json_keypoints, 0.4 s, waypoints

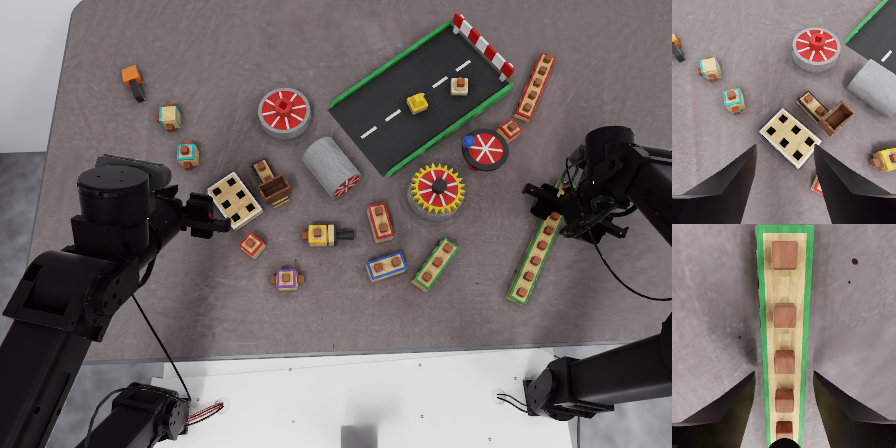R 286 -368 22, 1 0 -100, -53 -85 -1, 44. L 309 231 190, 67 -15 -72, -22 -97 0, 43. Camera 76 32 765, 30 -1 -95, -5 -100 0
{"right": {"points": [285.1, -368.1, 142.0, 303.0, -340.7, 22.2, 269.1, -395.1, 21.8]}, "left": {"points": [228.0, 249.2, 277.2, 301.5, 199.9, 190.3, 315.6, 261.5, 190.3]}}

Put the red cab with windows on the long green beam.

{"right": {"points": [310.9, -324.0, 209.0, 326.9, -290.3, 89.2, 296.5, -356.9, 88.8]}, "left": {"points": [227.8, 249.2, 277.4, 301.3, 199.3, 190.5, 315.7, 262.3, 190.5]}}
